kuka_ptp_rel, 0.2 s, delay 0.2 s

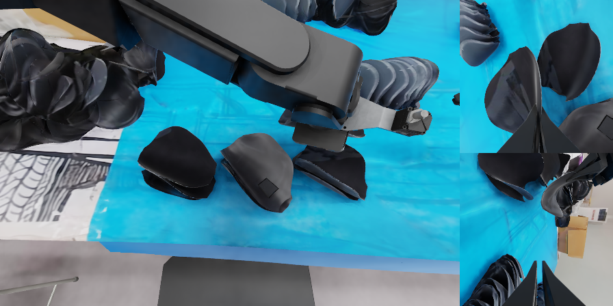R joints -79 81 101 -83 25 -12 -70, 489 -397 180, 16 88 -45, 13 43 89, 6. L joints 94 -3 -108 113 60 8 -55, 434 -145 167, 31 -46 -83, -83 29 -47, 2. Torso joints 100. Base. Camera 217 25 451, 50 0 -86, 0 -100 0

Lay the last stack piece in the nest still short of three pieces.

R: GRIP(6.4)
L: PTP_REL {A1 0.15, A2 1.24, A3 -0.04, A4 0.06, A5 -3.21, A6 -6.18, A7 1.75}
L: GRIP(0.0)
